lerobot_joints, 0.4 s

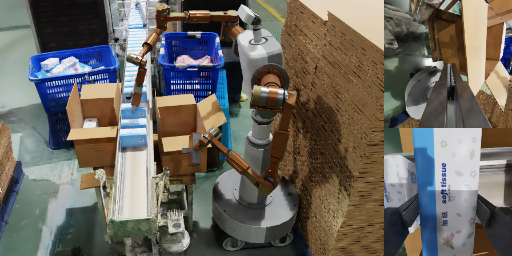R joints 14 78 -6 -64 82 75 72, 601 -112 454, 27 -7 -96, -5 -100 6, 55. L joints 72 94 -67 -115 -29 80 -42, 317 145 312, 17 -65 -74, -11 -76 64, 0. Camera 458 1622 1490, -9 -82 -56, -99 10 0
{"right_j1.pos": 14.1, "right_j2.pos": 77.6, "right_j3.pos": -5.6, "right_j4.pos": -64.0, "right_j5.pos": 81.8, "right_j6.pos": 75.2, "right_j7.pos": 71.7, "right_grip.pos": 65, "left_j1.pos": 72.3, "left_j2.pos": 94.2, "left_j3.pos": -66.7, "left_j4.pos": -115.2, "left_j5.pos": -29.3, "left_j6.pos": 79.7, "left_j7.pos": -42.4, "left_grip.pos": 0}

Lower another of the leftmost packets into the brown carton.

{"right_j1.pos": 18.4, "right_j2.pos": 76.2, "right_j3.pos": -3.6, "right_j4.pos": -64.4, "right_j5.pos": 84.9, "right_j6.pos": 79.2, "right_j7.pos": 69.8, "right_grip.pos": 17, "left_j1.pos": 73.0, "left_j2.pos": 94.1, "left_j3.pos": -66.4, "left_j4.pos": -115.3, "left_j5.pos": -29.0, "left_j6.pos": 79.3, "left_j7.pos": -42.0, "left_grip.pos": 0}
